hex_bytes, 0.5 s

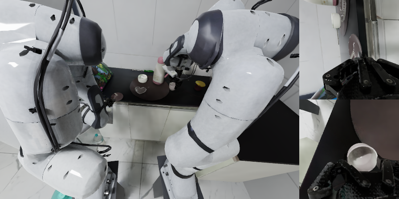R 236 521 695, 0 100 -1, -45 1 89, 66. L -236 604 569, 34 26 91, -9 97 -24, 4. Camera 611, 5 71 71, 100 -7 0

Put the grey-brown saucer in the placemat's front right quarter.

800800800800800800B6F7FB74D801800800800FFE
